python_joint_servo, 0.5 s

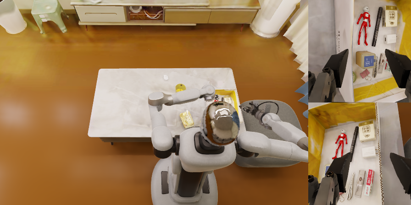R joints 13 -11 -84 108 96 -7 -3, 412 -442 183, 67 20 -71, 0 -96 -27, 56. L joints -4 -85 54 -84 -140 8 -65, 468 -216 188, 25 -40 -88, 0 -91 42, 55. Camera -263 254 1584, 45 0 -89, 0 -100 0
right.servo_j([0.227, -0.192, -1.467, 1.888, 1.682, -0.126, -0.048])
right.gripper.move(0.056)
left.servo_j([-0.068, -1.485, 0.948, -1.468, -2.435, 0.136, -1.127])
left.gripper.move(0.055)

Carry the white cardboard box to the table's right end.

finish()
